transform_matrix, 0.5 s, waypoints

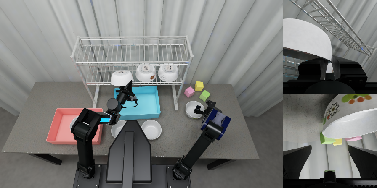R 430 -497 98, 79 -18 -59, 31 94 12, 84. L 470 29 370, 86 -43 28, -51 -68 52, 7. Camera -119 -47 1142, 55 1 -84, 1 -100 -1
right matrix: -0.536 0.306 0.787 0.430 0.276 0.944 -0.179 -0.497 -0.798 0.121 -0.591 0.098; gripper: 0.084
left matrix: 0.038 -0.513 0.858 0.470 0.591 -0.681 -0.433 0.029 0.806 0.523 0.277 0.370; gripper: 0.007

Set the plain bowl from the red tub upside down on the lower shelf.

right matrix: -0.537 0.316 0.782 0.432 0.309 0.936 -0.167 -0.505 -0.785 0.152 -0.600 0.091; gripper: 0.083
left matrix: -0.030 -0.567 0.823 0.497 0.561 -0.691 -0.456 0.031 0.827 0.449 0.339 0.347; gripper: 0.000
